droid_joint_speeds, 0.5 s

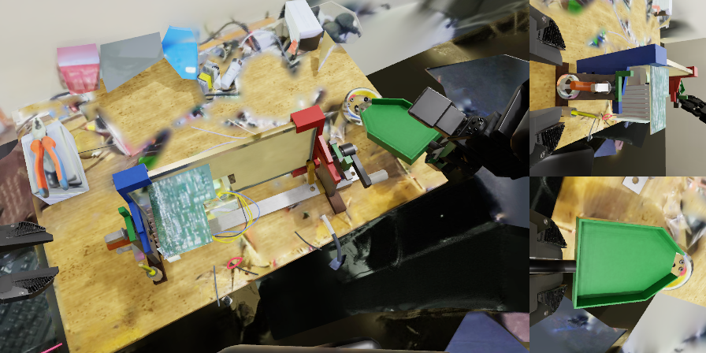R joints -42 -70 40 -120 -72 84 -21, 441 -400 138, 43 -19 -88, 54 -73 42, 16. L joints 78 95 45 -84 61 -29 -65, 372 347 181, 15 -85 -50, -99 -17 0, 49. Camera 157 24 823, 40 -9 -91, -21 -98 0

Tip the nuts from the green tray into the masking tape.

[0.66, -0.33, 0.07, -0.21, -0.22, -1.08, -0.51, 1.00, 0.00, 0.00, 0.00, 0.00, 0.00, 0.00, 0.00, 0.40]
